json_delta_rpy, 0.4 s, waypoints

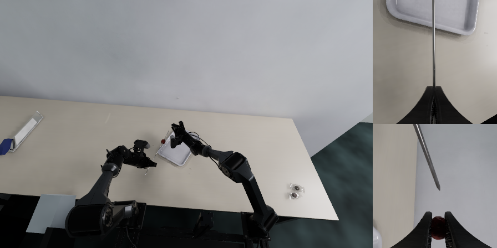R 473 148 134, 73 67 -14, 22 -4 97, 12. L 216 237 141, 25 -39 -89, -28 -91 32, 1. Camera -116 30 919, 62 4 -79, 7 -100 1

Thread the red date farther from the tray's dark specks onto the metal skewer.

{"right": {"position": {"x": 3.1, "y": 4.5, "z": 13.6}, "rotation": {"roll": -5.4, "pitch": -10.5, "yaw": 0.3}, "grip": 0.07}, "left": {"position": {"x": 0.1, "y": -0.2, "z": 0.0}, "rotation": {"roll": 0.0, "pitch": 0.0, "yaw": -0.1}, "grip": 0.00}}
